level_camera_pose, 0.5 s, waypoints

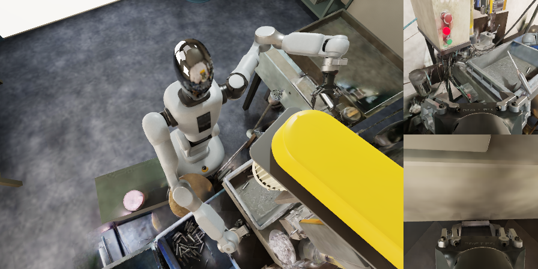R 284 1393 -76, 51 84 21, 50 -9 -86, 57. L 624 919 491, -2 58 -81, -100 2 5, 102. Camera 1212, 0 93 36, 100 0 0
R571848231551584521550491414057 L656730373498558419400502505102

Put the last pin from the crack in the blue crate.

R541816218551583521550491414016
